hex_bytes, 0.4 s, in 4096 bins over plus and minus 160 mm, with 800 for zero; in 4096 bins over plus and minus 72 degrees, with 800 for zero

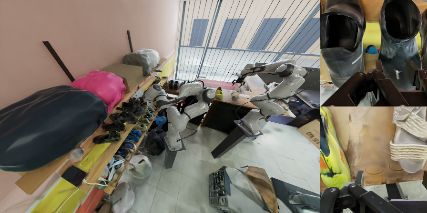R 1186 752 1252, 0 100 0, 87 0 -49, 89. L -231 638 676, -61 77 18, 29 0 96, 42. Camera 968, 0 69 73, 100 0 0

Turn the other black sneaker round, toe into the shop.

8008008008008008000008844BB6BF8497B283E859
